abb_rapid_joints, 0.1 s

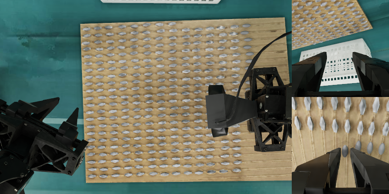R joints -2 -1 44 4 47 -9, 0 -192 33, -5 1 -100, 100 7 -5, 7. L joints -23 -13 35 35 70 79, -4 170 164, 49 -23 -84, 42 91 0, 29. Camera -5 10 686, 5 3 -100, 1 -100 -3
T_ROB_R: MoveAbsJ [-1.6,-1.1,43.5,3.6,47.0,-8.7], vmax, fine, tool0;
T_ROB_R: g_MoveTo 6.5;
T_ROB_L: MoveAbsJ [-22.8,-12.5,34.8,35.2,70.2,78.8], vmax, fine, tool0;
T_ROB_L: g_MoveTo 28.9;

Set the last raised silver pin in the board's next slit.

T_ROB_R: MoveAbsJ [-1.7,-0.9,43.7,3.1,46.6,-7.9], vmax, fine, tool0;
T_ROB_R: g_MoveTo 2.8;
T_ROB_L: MoveAbsJ [-23.0,-11.8,35.0,35.3,70.1,78.8], vmax, fine, tool0;
T_ROB_L: g_MoveTo 27.8;
